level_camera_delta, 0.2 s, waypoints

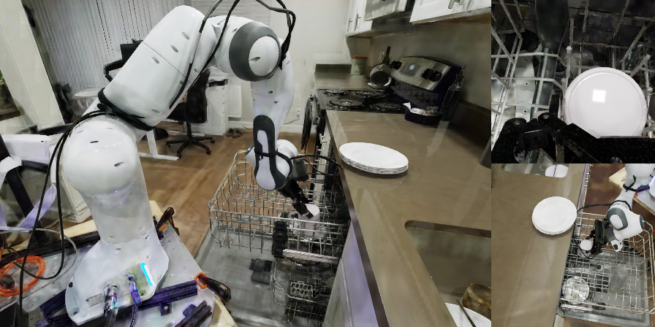R 252 584 748, 69 72 -7, -9 -1 -100, 88. Camera 580, 0 45 89, 100 0 0

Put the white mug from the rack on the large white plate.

R505507499500501499500
